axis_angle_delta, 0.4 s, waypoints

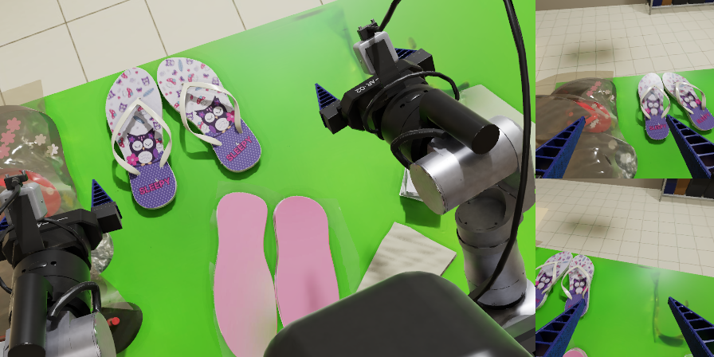R 438 -235 274, 80 9 -59, 13 -99 2, 103. L 442 213 275, 81 -13 -57, -17 -99 -1, 103. Camera 149 29 1171, 21 -10 -97, -42 -91 0

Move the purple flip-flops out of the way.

right position: 0.4 3.1 -3.0; gripper: 9.6
left position: 0.5 -3.6 -2.0; gripper: 9.6
